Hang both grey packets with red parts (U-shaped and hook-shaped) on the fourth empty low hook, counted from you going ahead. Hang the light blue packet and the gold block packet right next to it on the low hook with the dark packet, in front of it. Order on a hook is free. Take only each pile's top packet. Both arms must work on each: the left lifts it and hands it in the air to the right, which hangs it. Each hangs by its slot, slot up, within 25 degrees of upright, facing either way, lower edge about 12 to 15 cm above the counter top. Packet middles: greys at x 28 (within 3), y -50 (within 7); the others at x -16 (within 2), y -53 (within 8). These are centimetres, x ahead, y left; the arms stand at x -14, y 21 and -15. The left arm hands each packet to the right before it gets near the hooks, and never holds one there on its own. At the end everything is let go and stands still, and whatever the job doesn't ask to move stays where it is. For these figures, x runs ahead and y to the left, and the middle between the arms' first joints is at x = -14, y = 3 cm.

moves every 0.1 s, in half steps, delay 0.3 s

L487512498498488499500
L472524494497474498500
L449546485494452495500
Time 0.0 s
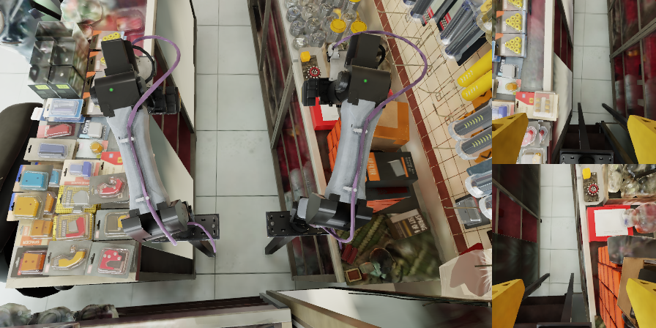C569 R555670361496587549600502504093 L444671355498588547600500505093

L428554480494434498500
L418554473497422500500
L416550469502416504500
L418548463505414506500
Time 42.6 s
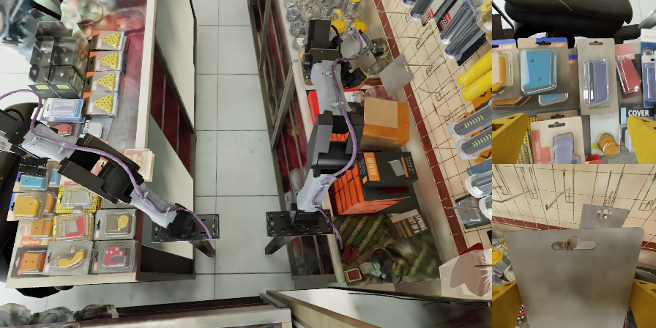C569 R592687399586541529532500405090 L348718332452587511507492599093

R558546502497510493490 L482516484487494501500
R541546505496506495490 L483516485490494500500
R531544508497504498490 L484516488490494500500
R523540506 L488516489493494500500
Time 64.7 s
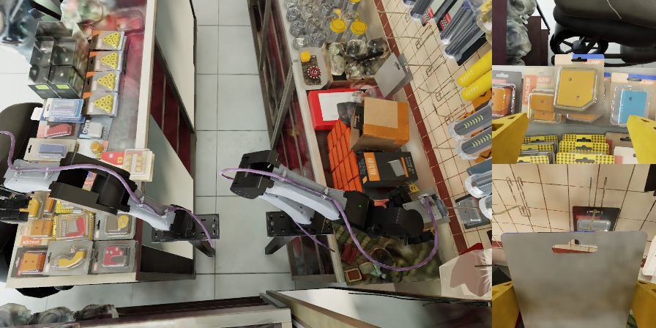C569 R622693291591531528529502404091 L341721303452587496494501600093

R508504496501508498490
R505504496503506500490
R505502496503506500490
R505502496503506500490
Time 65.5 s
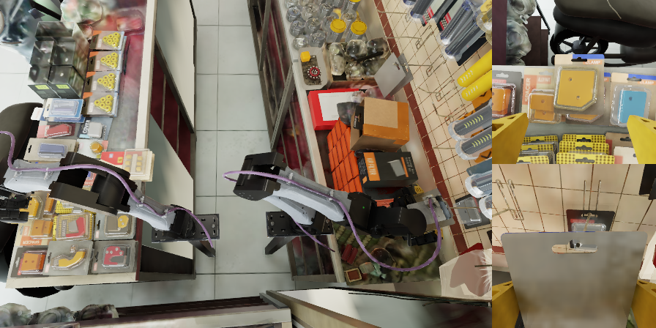C569 R624694291592530526527502404091 L341721303452587496494501600093

hold
hold
hold
R503504500 L475502504502506514495
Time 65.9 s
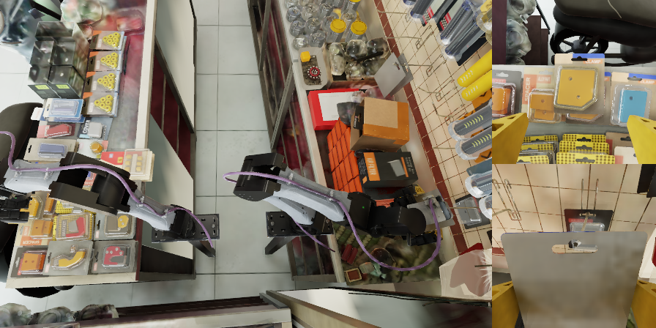C569 R625694291592530525526502403091 L342721303452588496494501600093

R504506501 L453506508503512527495
R507506500 L456532503503512527500
R508504503 L466552495502510521500
R508502503 L481562491500506510500
R508500506 L490568490499504502500
R509500504 L490562497498504499500
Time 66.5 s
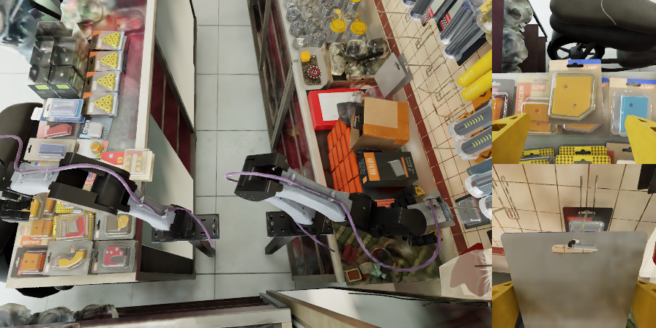C569 R625695290592530525525503403091 L339727303445584499498500600088

R509502504 L491558499499504494500
R510504503 L490546497499502494500
R512504504 L490536497
R509502504 L490526497
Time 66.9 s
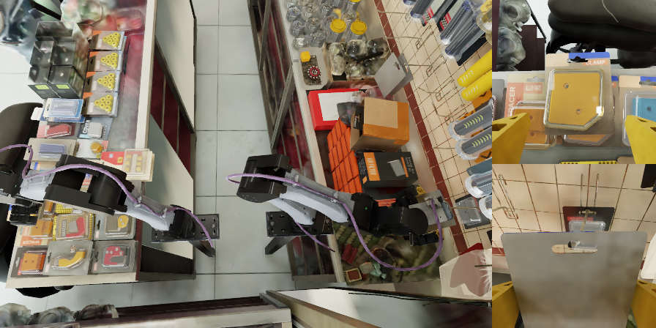C569 R627696291592530525526502403091 L339735302445584499498500600088

R506500505 L490518497
R503496502 L491516496
L492516497
L492518497
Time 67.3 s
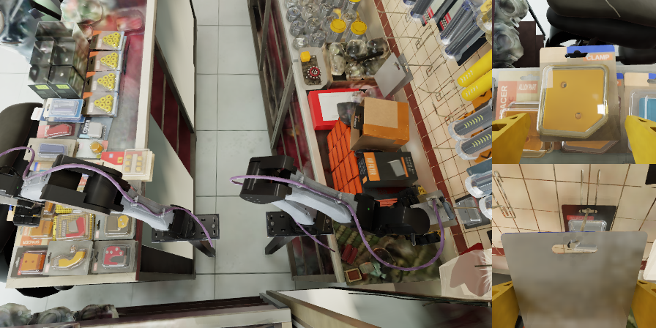C569 R628697291592530525526502403091 L339737302446584499498500600088

L494514498
L494506498
L493496500
L493492500
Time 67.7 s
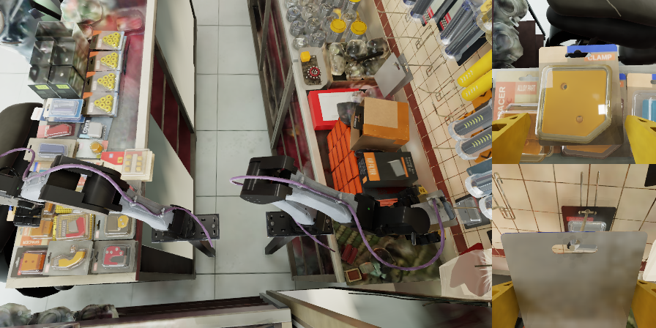C569 R628696291592530525526502403091 L339740302447585499499500600088

L494494501
L494494501
L494494501
L496494502
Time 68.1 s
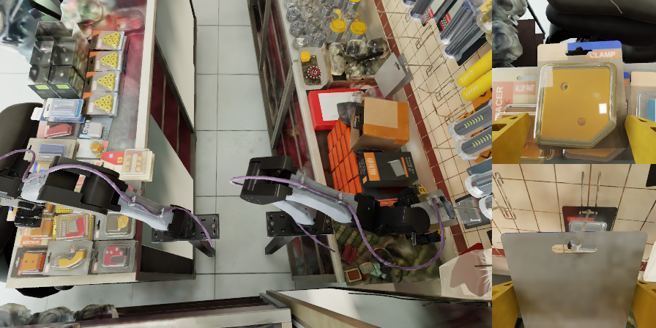C569 R628696291592530525526502403091 L339740302447585499499500600088

L496494502
hold
hold
hold
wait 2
